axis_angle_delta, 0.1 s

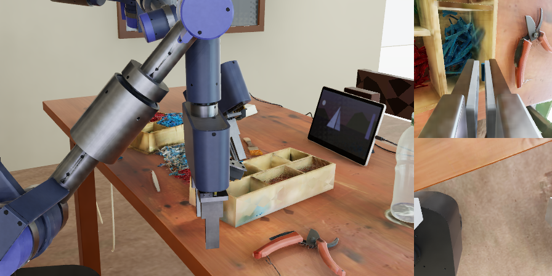R 425 -480 111, 3 1 -100, -2 -100 -1, 90. L 531 -220 121, 28 -46 -84, 44 -72 54, 4. Camera 312 -1129 452, 16 94 -30, 99 -17 1

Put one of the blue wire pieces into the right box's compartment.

right position: -0.1 0.2 -0.1
left position: 0.0 0.0 0.0; gripper: 0.0
